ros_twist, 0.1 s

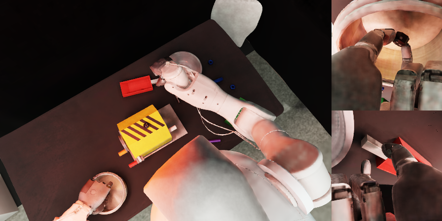R 554 -193 43, 2 4 -100, -89 45 0, 30, tips -53 -73 197, -50 -112 198, -28 -77 96, -8 -81 89, 10 -88 81. L 280 267 51, 0 0 -100, 72 -69 0, 19, tips -49 80 193, -50 107 194, -29 79 95, -10 81 92, 9 87 81. Camera 188 45 1038, 22 -17 -96, -61 -79 0

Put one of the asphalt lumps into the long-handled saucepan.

right_twist: {linear: {x: 0.000, y: 0.000, z: 0.000}, angular: {x: 0.00, y: 0.00, z: 0.00}}
right_gripper: {position: 0.033}
right_thumb: {thumb_x: 0.000, thumb_y: 0.000, thumb_z: 0.000}
right_index: {index_x: 0.000, index_y: 0.000, index_z: 0.000}
right_middle: {middle_x: 0.000, middle_y: 0.000, middle_z: 0.000}
right_ring: {ring_x: 0.000, ring_y: 0.000, ring_z: 0.000}
right_little: {little_x: 0.000, little_y: 0.000, little_z: 0.000}
left_twist: {linear: {x: 0.000, y: -0.007, z: -0.048}, angular: {x: 0.00, y: 0.00, z: 0.00}}
left_gripper: {position: 0.015}
left_thumb: {thumb_x: 0.000, thumb_y: 0.000, thumb_z: 0.000}
left_index: {index_x: 0.000, index_y: 0.000, index_z: 0.000}
left_middle: {middle_x: 0.000, middle_y: 0.000, middle_z: 0.000}
left_ring: {ring_x: 0.000, ring_y: 0.000, ring_z: 0.000}
left_little: {little_x: 0.000, little_y: 0.000, little_z: 0.000}
